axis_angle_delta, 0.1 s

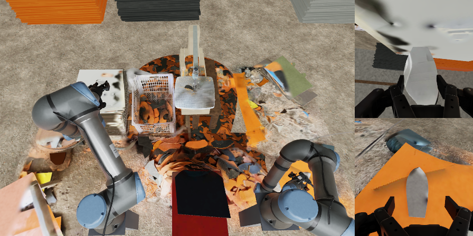R 237 -802 -462, 35 -66 -66, -86 -51 6, 87. L 777 532 23, 91 -3 -40, -2 100 -10, 60. Camera -94 46 1073, 49 1 -87, -2 -100 -2

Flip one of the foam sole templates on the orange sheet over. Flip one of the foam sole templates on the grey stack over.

right position: -0.3 0.2 -0.1; rotation: 0.48 -0.83 -0.30 4.3; gripper: 8.8
left position: 0.3 0.0 -0.1; rotation: 0.91 -0.11 -0.39 6.9; gripper: 1.9
